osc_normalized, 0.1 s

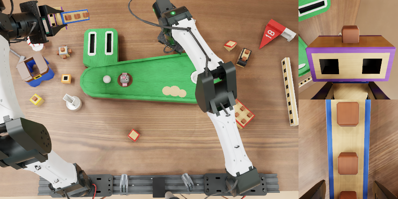R 514 -74 22, 22 -15 -96, -56 -83 0, 50. L 451 271 293, 55 -58 -60, 79 13 60, 32. Camera 32 22 907, 28 1 -96, -1 -100 -1

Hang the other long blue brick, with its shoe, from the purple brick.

[0.003, 0.000, 0.002, 0.001, -0.004, 0.000, 0.05, 0.000, 0.000, 0.000, 0.000, 0.000, 0.000, 0.63]
